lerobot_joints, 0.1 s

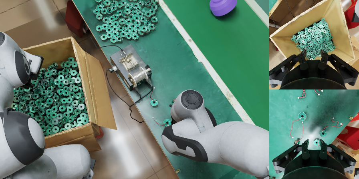R joints 28 0 10 -160 1 160 94, 303 -76 75, 1 1 -100, -98 21 -1, 44. L joints 25 -12 13 -155 4 143 77, 318 555 155, 0 0 -100, -100 -4 0, 55. Camera 31 42 1192, 31 8 -95, 24 -97 0
{"right_j1.pos": 27.5, "right_j2.pos": -0.2, "right_j3.pos": 10.4, "right_j4.pos": -160.0, "right_j5.pos": 0.7, "right_j6.pos": 160.3, "right_j7.pos": 94.2, "right_grip.pos": 52, "left_j1.pos": 25.4, "left_j2.pos": -11.8, "left_j3.pos": 12.9, "left_j4.pos": -154.5, "left_j5.pos": 4.1, "left_j6.pos": 142.7, "left_j7.pos": 77.4, "left_grip.pos": 64}

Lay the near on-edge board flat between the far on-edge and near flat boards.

{"right_j1.pos": 25.4, "right_j2.pos": 0.2, "right_j3.pos": 9.1, "right_j4.pos": -153.7, "right_j5.pos": -0.4, "right_j6.pos": 153.7, "right_j7.pos": 100.0, "right_grip.pos": 52, "left_j1.pos": 25.4, "left_j2.pos": -11.8, "left_j3.pos": 12.9, "left_j4.pos": -154.5, "left_j5.pos": 4.1, "left_j6.pos": 142.7, "left_j7.pos": 77.4, "left_grip.pos": 65}
